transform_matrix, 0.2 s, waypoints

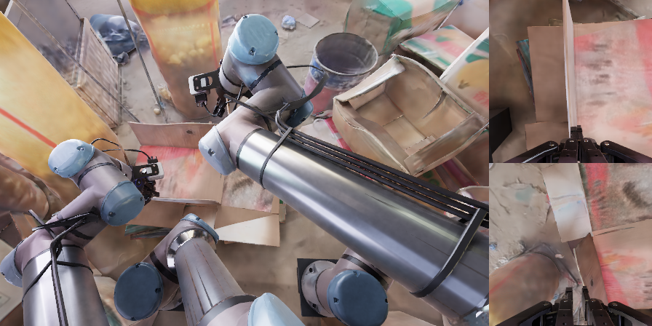R 503 93 466, 34 32 -88, -91 33 -23, 14. L 262 316 298, 5 -11 -99, 99 -10 6, 1. Camera 82 0 945, 42 3 -91, 3 -100 -1
right matrix: -0.218 -0.914 0.341 0.503 -0.886 0.332 0.324 0.093 -0.410 -0.231 -0.882 0.466; gripper: 0.014
left matrix: 0.104 0.993 0.052 0.262 0.989 -0.097 -0.110 0.316 -0.105 0.062 -0.993 0.298; gripper: 0.001

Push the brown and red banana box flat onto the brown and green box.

right matrix: -0.219 -0.916 0.337 0.504 -0.888 0.330 0.320 0.106 -0.404 -0.229 -0.886 0.444; gripper: 0.000
left matrix: 0.130 0.991 -0.012 0.269 0.980 -0.130 -0.151 0.317 -0.151 0.008 -0.988 0.298
